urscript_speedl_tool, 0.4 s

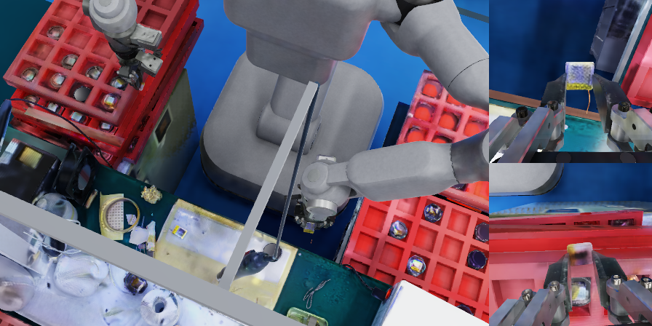R -272 1219 726, -1 100 -1, -30 -1 -95, 22. L 159 1292 367, 0 100 0, 99 0 -16, 24. Camera 1313, 0 92 38, 100 0 0

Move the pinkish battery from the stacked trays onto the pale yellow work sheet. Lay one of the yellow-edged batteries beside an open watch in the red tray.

speedl(in_tool([0.115, 0.093, 0.008, 0.01, 0.00, -0.21]), a=5) # right
rq_move(212) # right
speedl(in_tool([0.022, 0.110, 0.024, 0.00, 0.00, -0.05]), a=5) # left
rq_move(216) # left
